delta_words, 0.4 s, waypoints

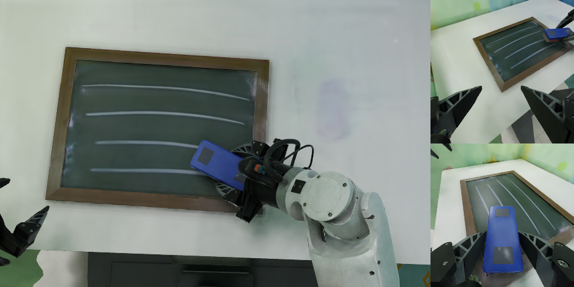R 27 909 131, -63 71 32, 46 0 89, 57. L -320 848 73, 33 82 47, 82 0 -57, 79. Camera 960, 0 98 19, 100 0 0

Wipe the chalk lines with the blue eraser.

R right 24 up 1 near 2 cw 3 close 40 L up 1 away 1 tipaway 0 open 1
